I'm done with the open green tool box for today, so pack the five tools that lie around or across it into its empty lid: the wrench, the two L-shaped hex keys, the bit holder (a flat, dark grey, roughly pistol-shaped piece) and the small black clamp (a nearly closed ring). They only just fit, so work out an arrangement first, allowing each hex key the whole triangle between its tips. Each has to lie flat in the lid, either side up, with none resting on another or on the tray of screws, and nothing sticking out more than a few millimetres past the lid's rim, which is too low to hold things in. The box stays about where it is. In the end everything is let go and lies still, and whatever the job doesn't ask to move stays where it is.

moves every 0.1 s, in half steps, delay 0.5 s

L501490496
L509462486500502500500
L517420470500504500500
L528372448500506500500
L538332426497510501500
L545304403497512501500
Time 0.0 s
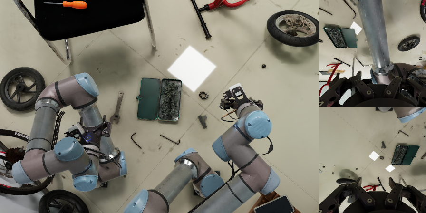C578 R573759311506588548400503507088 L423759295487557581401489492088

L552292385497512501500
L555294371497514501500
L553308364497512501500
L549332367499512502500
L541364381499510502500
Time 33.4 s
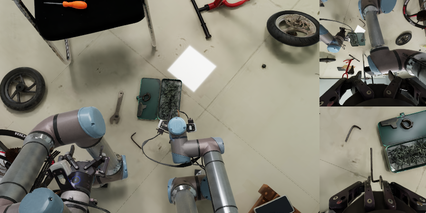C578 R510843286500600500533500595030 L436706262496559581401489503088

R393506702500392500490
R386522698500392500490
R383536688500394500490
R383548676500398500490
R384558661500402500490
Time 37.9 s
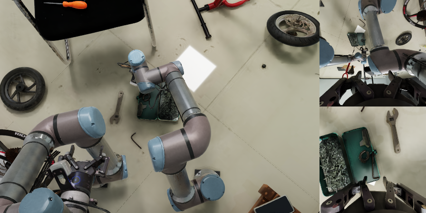C578 R466845361500600500408500538055 L436706262496559581401489503088

hold
hold
hold
hold
R491502484500494500500
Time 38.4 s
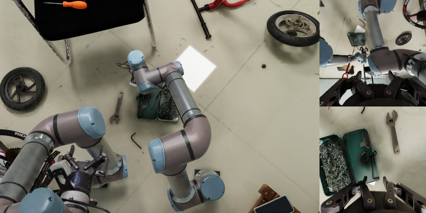C578 R465844360500600500407500538055 L436706262496559581401489503088

R470508439500482500500
R442514373500462500500
R417524296500440500500
R407534226500420500500
R427528266500432500500
R441534233500424500500
R463526304500444500500
R473532273500436500500
R489534260500432500500
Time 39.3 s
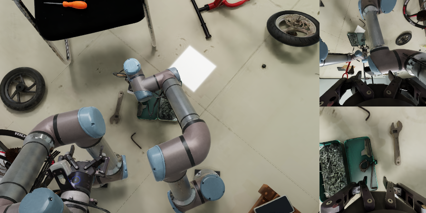C578 R459846347500600500403500525055 L436706262496559581401489503088

R499536259500432500500
R506532295500442500500
R508522357500460500500
R508514414500476500500
R505508455500488500500
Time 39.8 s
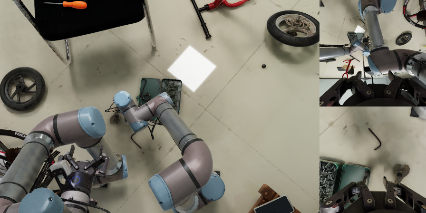C578 R450850311500600500401500489055 L436706262496559581401489503088

R503504480500494500500
R501502490
hold
hold
hold
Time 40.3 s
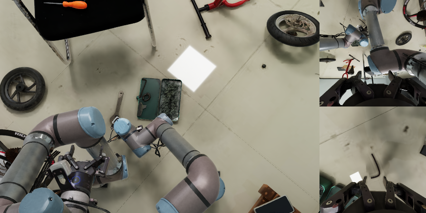C578 R451854284500600500407500463055 L436706262496559581401489503088

R499498504
R499498504
R499498504
R499500504
hold
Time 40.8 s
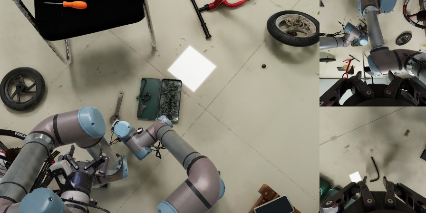C578 R451855281500600500408500461055 L436706262496559581401489503088

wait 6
R502512501
R502524501500502500500
R502524501
R502526501
R502524501
R502520501
R500516500
R500510500
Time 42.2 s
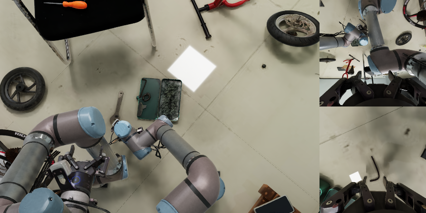C578 R451856282500600500408500462055 L436706262496559581401489503088

R500506500
R500502500500500500460
R500502500500500500460
R500500500500500500460
hold
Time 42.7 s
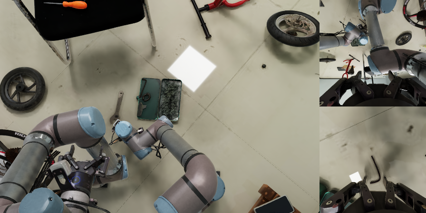C578 R451859282500600500407500462055 L436706262496559581401489503088

R500500500500500500461
R500500500500500500464
R500500500500500500464
R500500500500500500464
hold
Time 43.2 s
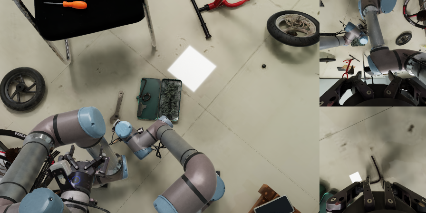C578 R451860282500600500407500462038 L436706262496559581401489503087

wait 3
R500486500
R500472500
R501450503
R500430506
R504428514
R506432521
R504450518
R504466514
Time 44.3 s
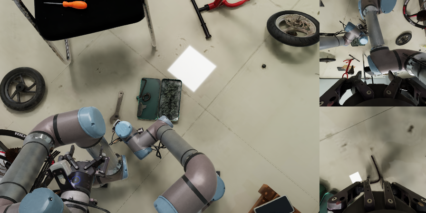C578 R451859282501600500407500462036 L436706262496559581401489503087

R501480509
R501488504
R501492504
R499494502
R499496502
